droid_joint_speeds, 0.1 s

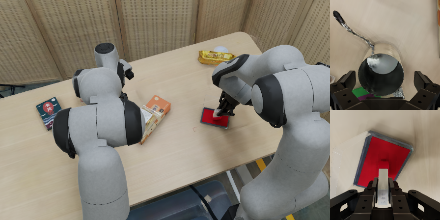R joints 0 11 -9 -145 46 148 7, 446 -289 71, 8 34 -94, -98 21 -1, 14. L joints -14 35 3 -103 -3 138 9, 643 126 79, 0 0 -100, -89 -46 0, 85. Camera -148 153 1219, 50 -16 -85, -31 -95 0

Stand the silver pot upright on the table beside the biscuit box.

[0.00, 0.04, 0.01, 0.01, 0.05, 0.02, -0.04, 1.00, 0.00, 0.04, 0.00, 0.01, 0.00, 0.04, 0.00, 0.00]
